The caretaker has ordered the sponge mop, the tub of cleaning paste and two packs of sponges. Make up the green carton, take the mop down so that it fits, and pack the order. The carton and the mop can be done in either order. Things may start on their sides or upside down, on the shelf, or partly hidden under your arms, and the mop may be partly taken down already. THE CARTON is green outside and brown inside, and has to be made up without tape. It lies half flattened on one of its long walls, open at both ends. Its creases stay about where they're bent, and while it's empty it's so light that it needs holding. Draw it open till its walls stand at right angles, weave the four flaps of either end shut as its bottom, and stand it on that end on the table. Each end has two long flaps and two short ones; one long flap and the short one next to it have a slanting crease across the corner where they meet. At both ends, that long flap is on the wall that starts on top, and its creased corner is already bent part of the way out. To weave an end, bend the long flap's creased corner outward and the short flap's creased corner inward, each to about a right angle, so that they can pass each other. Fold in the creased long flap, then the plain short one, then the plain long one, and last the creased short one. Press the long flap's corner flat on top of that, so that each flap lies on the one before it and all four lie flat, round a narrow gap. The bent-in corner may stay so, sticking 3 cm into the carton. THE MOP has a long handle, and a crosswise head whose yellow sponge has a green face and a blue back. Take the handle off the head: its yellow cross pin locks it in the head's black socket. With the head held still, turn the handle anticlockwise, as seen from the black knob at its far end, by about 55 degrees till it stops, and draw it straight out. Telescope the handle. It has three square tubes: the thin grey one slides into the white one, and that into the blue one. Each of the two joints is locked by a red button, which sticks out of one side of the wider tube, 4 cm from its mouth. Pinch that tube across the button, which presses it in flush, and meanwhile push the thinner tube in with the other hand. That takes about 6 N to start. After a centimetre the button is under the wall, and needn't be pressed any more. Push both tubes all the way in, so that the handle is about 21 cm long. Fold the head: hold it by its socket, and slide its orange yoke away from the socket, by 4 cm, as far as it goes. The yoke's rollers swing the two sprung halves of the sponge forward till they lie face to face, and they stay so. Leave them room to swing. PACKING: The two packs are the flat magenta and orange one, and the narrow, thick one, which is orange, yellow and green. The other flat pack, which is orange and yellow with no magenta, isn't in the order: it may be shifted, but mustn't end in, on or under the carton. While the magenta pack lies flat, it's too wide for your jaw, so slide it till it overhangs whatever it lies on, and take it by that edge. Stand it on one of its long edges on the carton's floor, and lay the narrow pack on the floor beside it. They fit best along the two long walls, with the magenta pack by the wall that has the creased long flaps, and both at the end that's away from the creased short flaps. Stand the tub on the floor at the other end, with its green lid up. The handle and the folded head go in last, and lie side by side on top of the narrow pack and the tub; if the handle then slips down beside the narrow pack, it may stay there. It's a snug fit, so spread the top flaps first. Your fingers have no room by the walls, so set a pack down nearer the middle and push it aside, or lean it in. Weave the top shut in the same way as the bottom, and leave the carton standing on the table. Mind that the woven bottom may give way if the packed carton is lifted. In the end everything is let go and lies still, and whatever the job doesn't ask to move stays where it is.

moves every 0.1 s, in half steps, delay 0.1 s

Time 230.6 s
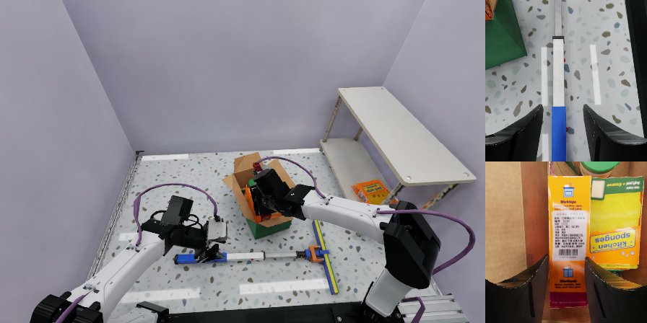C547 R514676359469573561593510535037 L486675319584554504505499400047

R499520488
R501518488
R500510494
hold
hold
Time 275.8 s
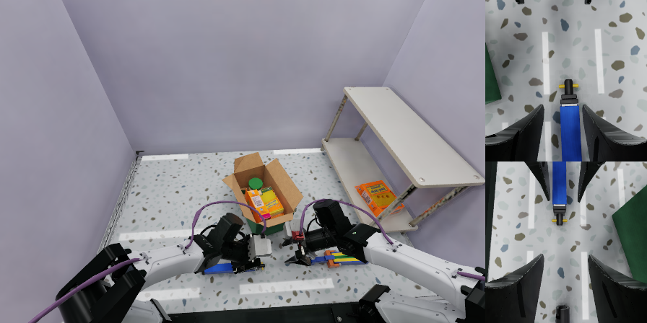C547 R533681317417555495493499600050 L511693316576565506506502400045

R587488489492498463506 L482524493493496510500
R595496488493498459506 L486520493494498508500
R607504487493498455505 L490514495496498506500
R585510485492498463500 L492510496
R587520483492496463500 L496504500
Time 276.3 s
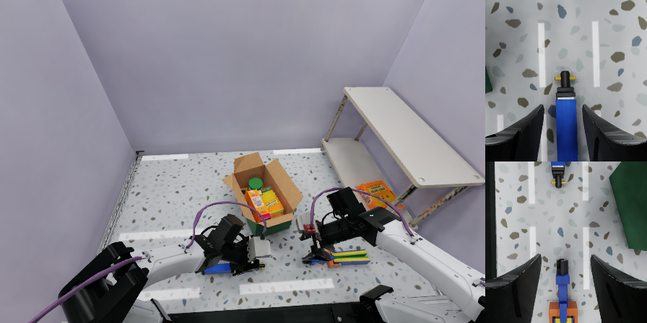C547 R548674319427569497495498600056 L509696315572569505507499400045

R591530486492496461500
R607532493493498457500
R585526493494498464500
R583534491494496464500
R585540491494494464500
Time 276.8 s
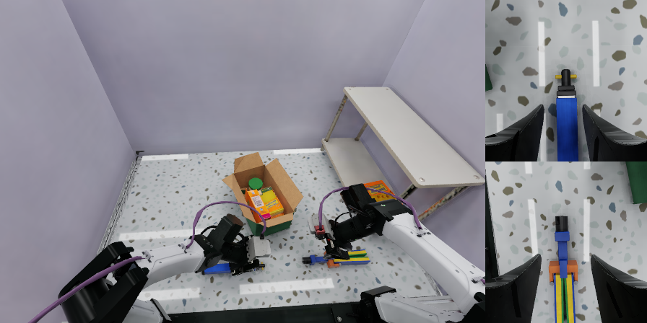C547 R562677320440580498495498600056 L508696315572569505508499400045

R595548494494496462500
R583544493492498465500
R571544488492496469506
R561546482490494473506
R559548480488496475505
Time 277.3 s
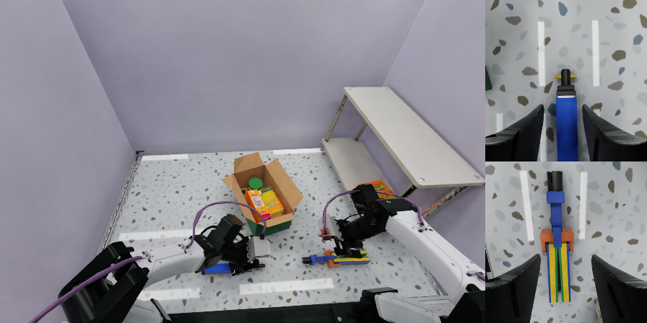C547 R574681323453588502494495600061 L508696315572569505508499400045

R554548477485498477500
R546544477485498479500
R537540478487498483500
R533538478487498485500
R531538480489500485500
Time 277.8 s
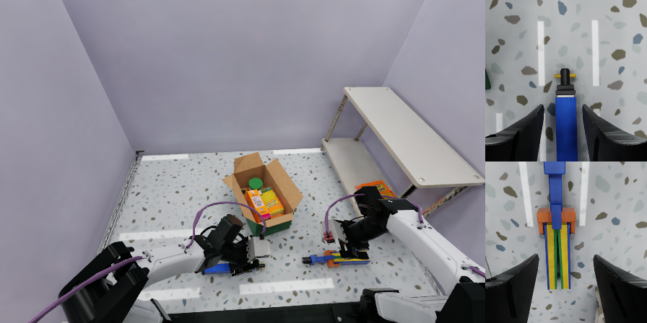C547 R580685323461592501493496600062 L508696315572569505508499400045

R531536480489500485500
R529536480489500485500
R525532480489500487500
R521528479487500491500
R515526479486500493500
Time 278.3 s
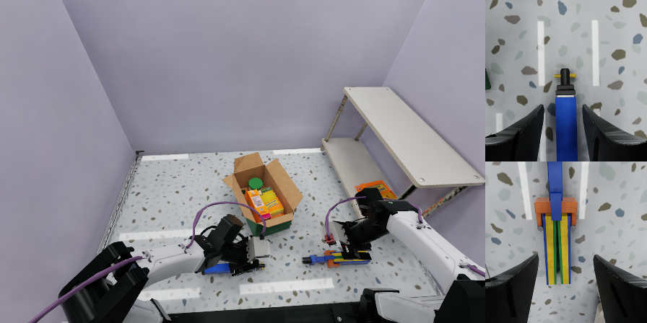C547 R583686323465594501493496600062 L508696315572569505508499400045

R513526479486502493500
R511524479486500493500
R511524479488500493500
R509520479488500495500
R507514484492500498500
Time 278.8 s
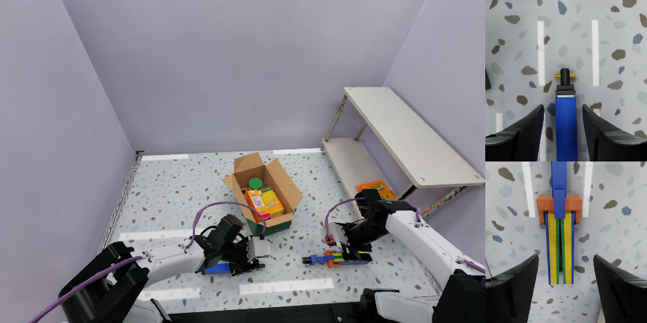C547 R584689321467594497493500600062 L508696315572569505508499400045

R504504494
R502502496
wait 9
L498504496
L498510496
L496516494
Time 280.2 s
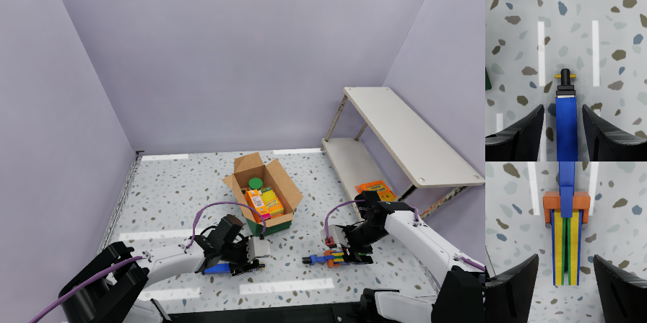C547 R585690320467594496493502600062 L508697315572569505508499400045

L496516496500498500500
L500510498
hold
L504498502
L504498502
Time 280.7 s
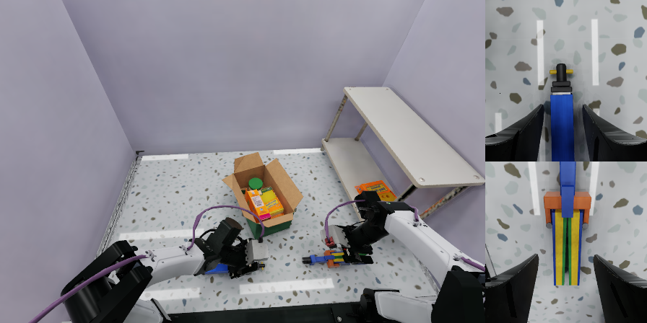C547 R585690320467594496493502600062 L507699314572569505508499400045

hold
hold
hold
hold
L500500500502500500460
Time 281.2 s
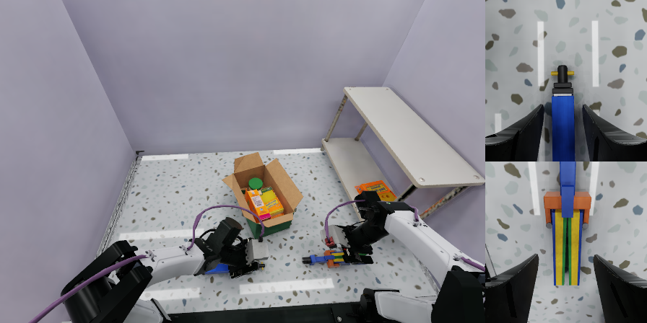C547 R585690320467594496493502600062 L508699314572569505509499400045

L500500500502500500460
L498500502502500500467
L498500502502500500477
L498500500502500500477
L500500500502500500477
L498452500
L498406502500496500490
L498360504500488500490
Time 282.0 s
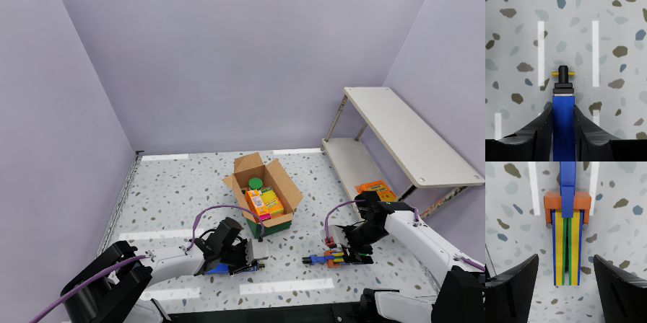C547 R585690320467594496493502600062 L506698313571570505510498400024

L509322513504480494490
L511358513504484494490
L502372502498478498490
L490382499492472503490
L492358507492462501490
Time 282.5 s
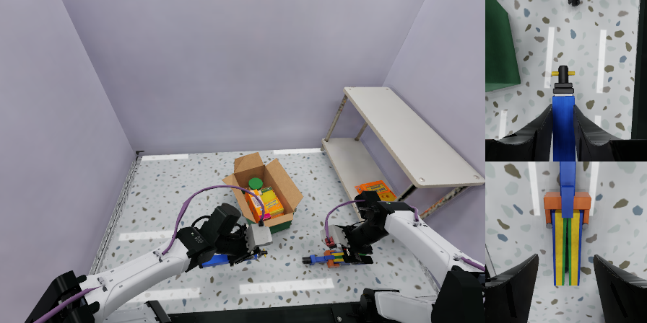C547 R585690320467594496493502600062 L508675316572568514518501402024

L499324520498456494490
L502336538503448490490
L497366548500444492490
L494408562498440496490
L495432574496438496490
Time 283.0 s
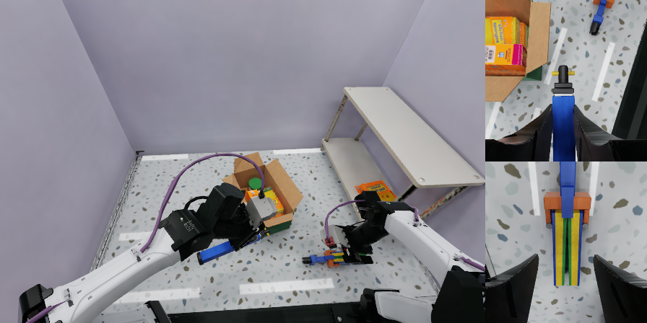C547 R585690320467594496493502600062 L508651322568566532543500410024

L503452588498438494490
L504458596500438492490
L506458603505438490490
L507450611509436487490
L507446617513434485490
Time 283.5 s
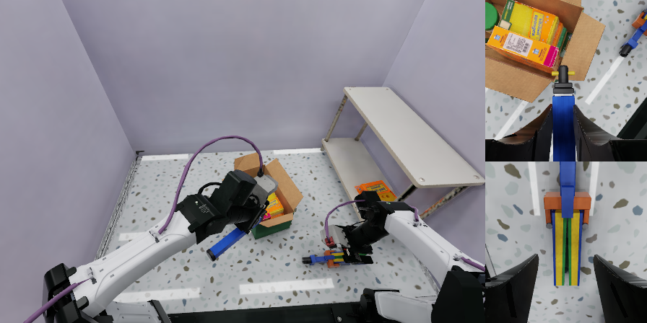C547 R585690320467594496493502600062 L509650334552570549570498428024

L508442621515434483490
L510440625517434481490
L510440627517434481490
L506440625517434481490
L504440623517434481490
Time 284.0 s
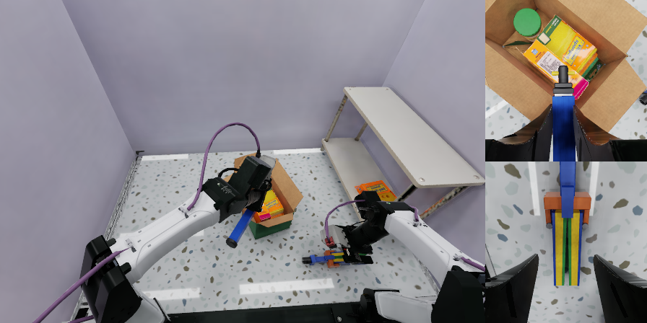C547 R585690320467594496493502600062 L512650355531569566591497460024

L501444618517432483490
L495450614515432487490
L489458610513432489490
L483464605511432491490
L476474597508432493490
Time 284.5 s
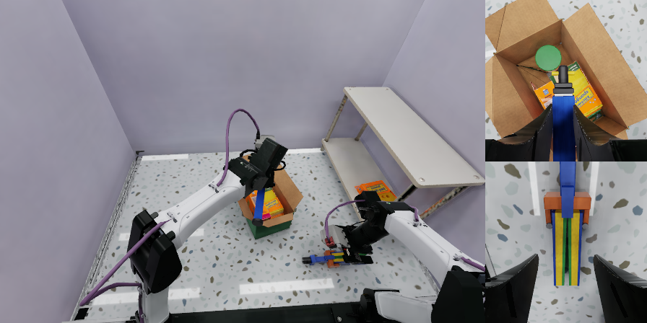C547 R585690320467594496493502600062 L516648373513564576599493489024

L473480586508434495490
L468482560506448496490
L464494536504456498490
L461500518502466500490
L465496516504470500490
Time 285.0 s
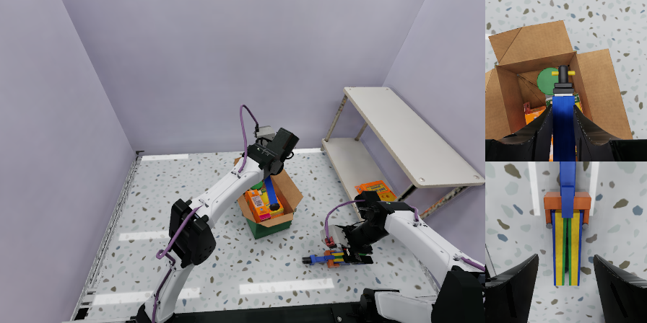C547 R585690320467594496493502600062 L517653385491565576598491519024

L469492518508474500490
L473488520508476499490
L473484520508478500490
L475480520510480499490
L475480520510480501490
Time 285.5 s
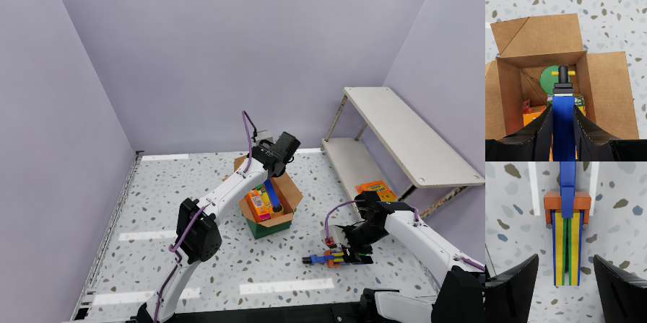C547 R585690320467594496493502600062 L516657387485566574596491527024

L471482516508482500490
L471480516508482502490
L473478514508486502490
L473470514510488501490
L473464512510488501490
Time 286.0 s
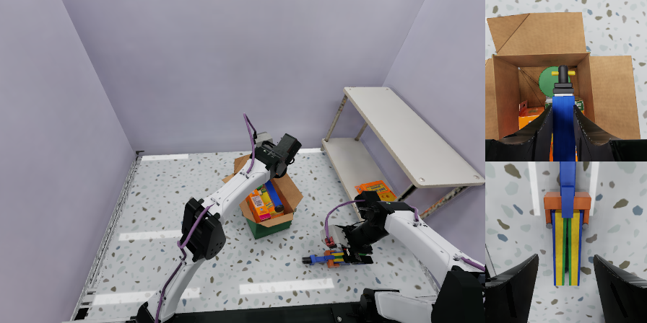C547 R585690320467594496493502600062 L516661388482566573595491531024

L473462512510490501490
L473462512510490501490
L473462512510490503490
L475464510510490501490
L482468507508494500490
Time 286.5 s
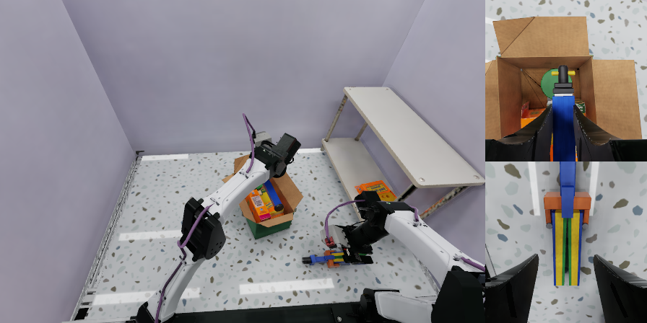C547 R585690320467594496493502600062 L515659388480565574594491533024

L490482503
L498486498
L500488496
L502488496
L502488498
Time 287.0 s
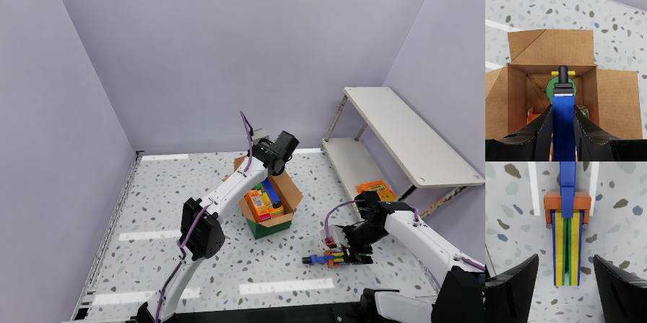C547 R585690320467594496493502600062 L513657389477563574593491536024

L502488498
L502488498
L502490498
L502490498
L502490498
L502490498
L502494498
L504498498
L504502498
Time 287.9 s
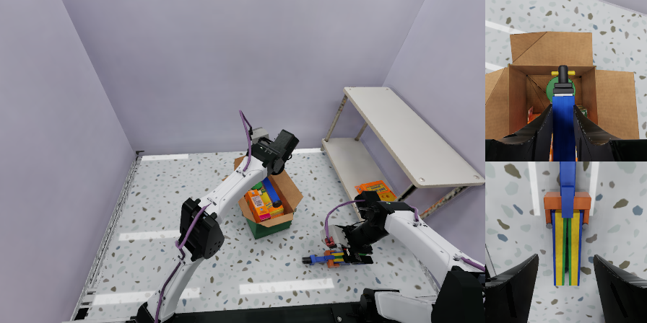C547 R585690320467594496493502600062 L512655389478562575593490536024

L504506500
L504506500
L504506500
L504506500
L504506500
L504506500
L504506500
L506536500494500502490
L508566500490500501490
L508576502488500503490
L510602503486500503490
L510612503486500505490
L510608503488498505490
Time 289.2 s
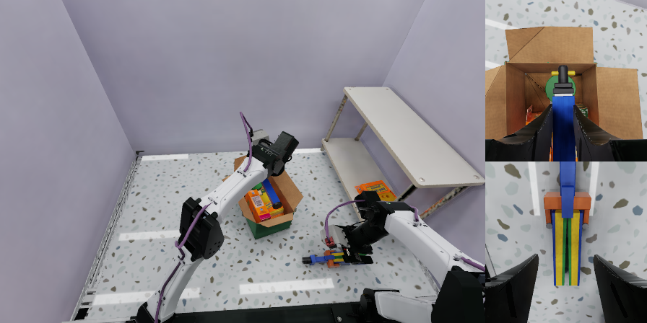C547 R585690320467594496493502600062 L513661389478564573593492535024

L508602502490498503490
L510594507494498502490
L508598504494498502490
L506582502494498502490
L498566500496498504490
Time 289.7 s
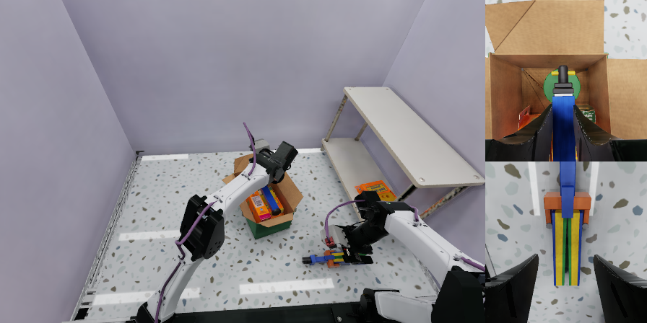C547 R585690320467594496493502600062 L513671389477566571594495535024

L490554497496498506490
L484554493494498508490
L480544493494496508490
L480532495496496506490
L480526497
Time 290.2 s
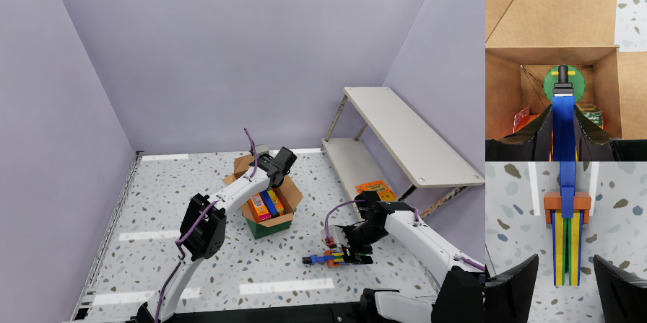C547 R585690320467594496493502600062 L513676389476567570594497535024

L476526495
L474522494
L472516496
L476504499
L476498501
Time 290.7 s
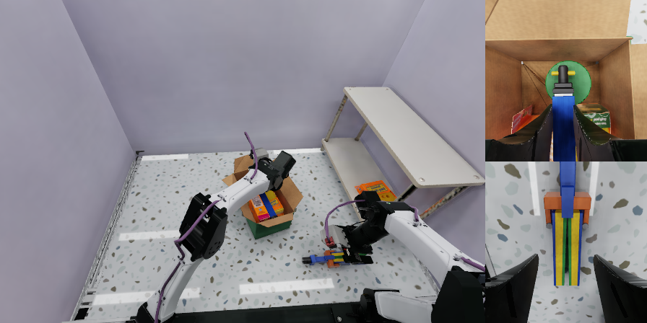C547 R585690320467594496493502600062 L512680387475568569594499535024

L478500501
L480502501
L480502501
L480502501
L482500501
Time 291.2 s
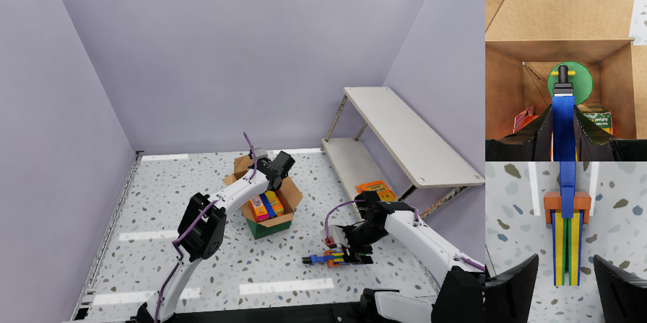C547 R585690320467594496493502600062 L511680388475568569593499536024

L486500501
L494500500
hold
hold
hold
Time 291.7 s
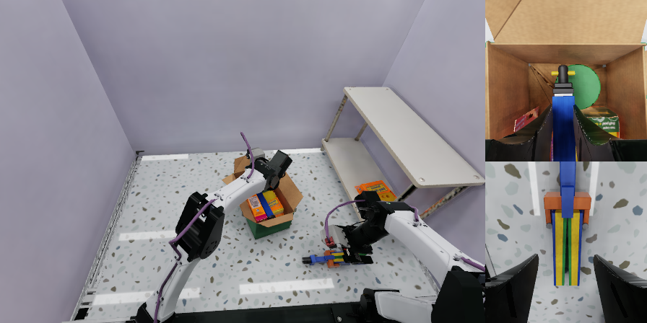C547 R585690320467594496493502600062 L509680388474568569593499537024

L502500500502500500514
L502500500502500500511
L502500500502500500510
L500504498
L500514496
L498522494496502504500
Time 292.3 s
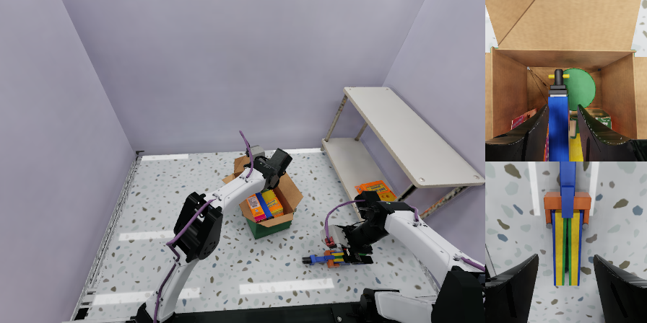C547 R585690320467594496493502600062 L509677389475566571593496537034

L498520494496502504500
L500516494
L502508498
L502504500
L500504500
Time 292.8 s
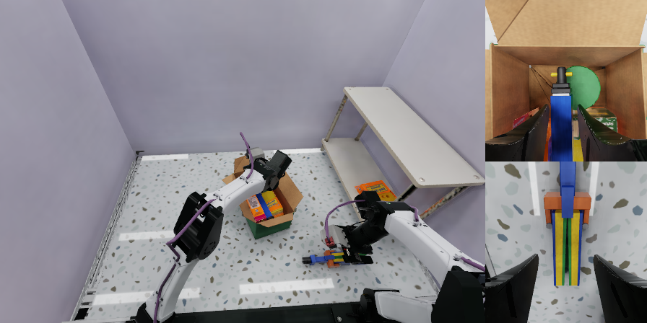C547 R585690320467594496493502600062 L509679388474567570593498536034

L502504500
L502504500
L502504500
L500504500
L502504500
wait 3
R500524502 L500474500
R500548502 L500444500
R500548504 L500444500
R501552510 L496430498
R501548520506502498500 L485436487494500504500
R501550518506502498500 L481438483492500505500
R501536514 L467436484496504506500
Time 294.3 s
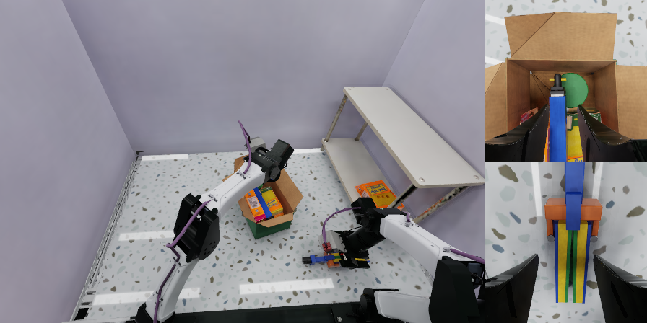C547 R585699319467594494493504600062 L510663389476564573593493536034

R501518516506502498500 L451446483495508510500
R501506516 L441456480493508510500
R501506510 L421446487502512506490
R502504506 L408438496510516501490
R502504504 L424450499512516499493
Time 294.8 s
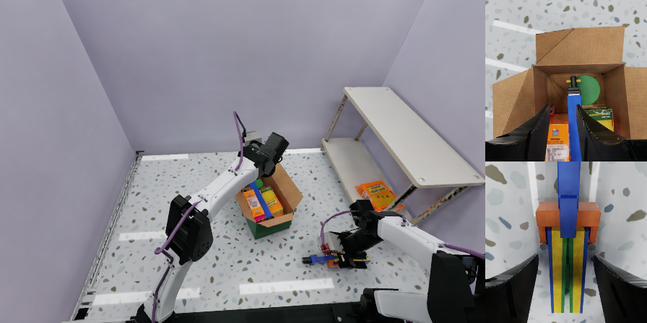C547 R585701320467594496493502600062 L501659386475565572595501533028

R502504502 L433448514518520493491
R502504500 L440456522520524493491
R502504498 L435472514516528495494
L427466517518528495492
L429456522522528493492
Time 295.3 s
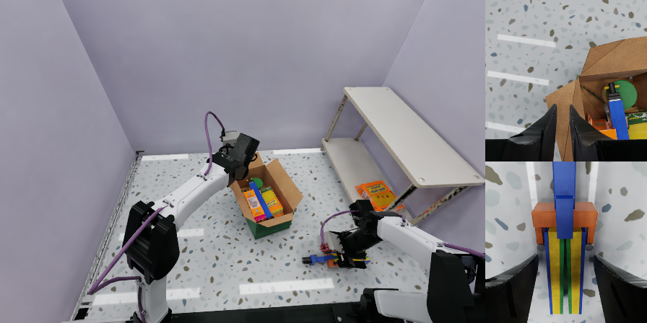C547 R585702321467594497494501600062 L482655385480561577597502523014

L437452520524530494495
L463458518520526493500
L473464518518524495492
L481470517516522495491
L477478511512520497500
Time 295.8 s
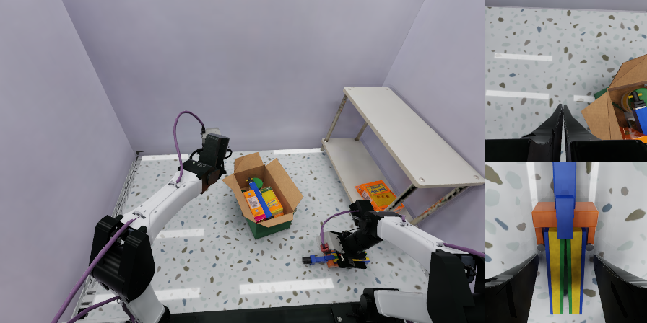C547 R585702321467594497494501600062 L471651387488554583599501514002

L475478508512518495500
L481472509512516495500
L488472507512516495500
L492474505510514495500
L492478505510514495500
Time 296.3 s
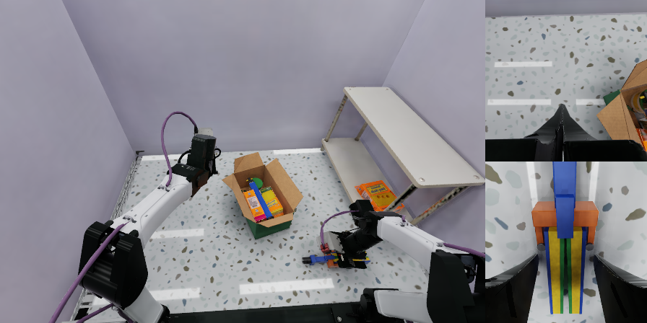C547 R585702321468595497494501600062 L465650388492551585600502508000

L490480503510512495500
L490480503510512495500
L496478504508510493500
L502478504508508493500
L506478504508508493500
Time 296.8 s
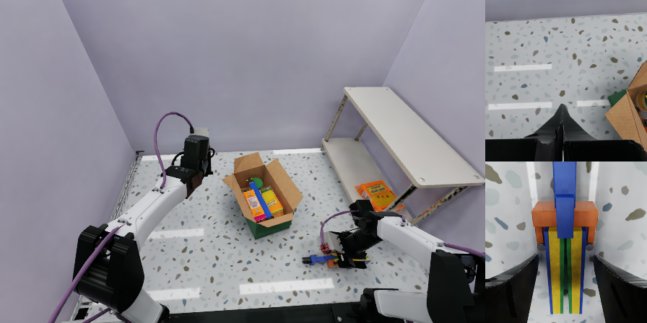C547 R585702321468595497494501600062 L462650388494551586600502506000

L506480504508506495500
L506480504508506495500
L506480502506506494500
L504482502506504494500
L502488502504504496500
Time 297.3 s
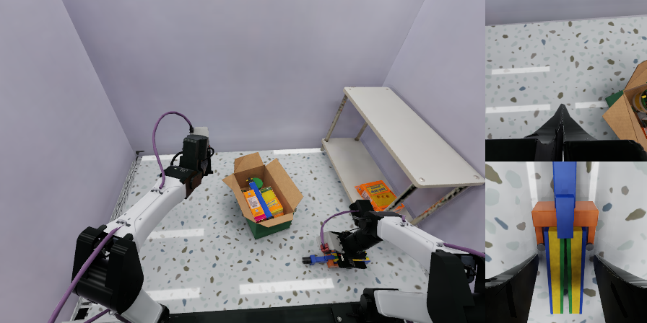C547 R585702321468595497494501600062 L463648388496549587600500504000

L502496502
hold
L500506500
L500506500
L500506500
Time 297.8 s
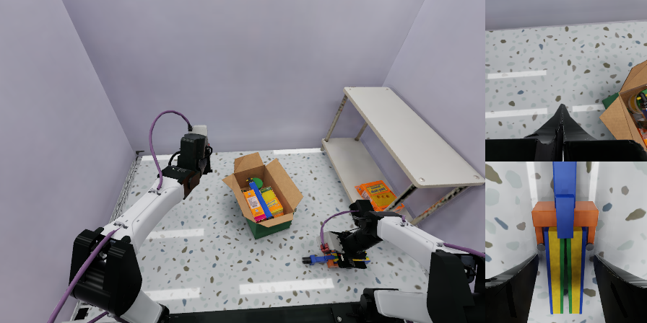C547 R585702321468595497494501600062 L463647389499547588600499502000

L500506500
L498504500
L498504500
L498504500
L500504500
R500500500500500500460 L498504500
R500500500500500500460 L498504500
R500500500500500500460 L500504500
R500500500500500500466 L500504500
R500500500500500500466 L500504500
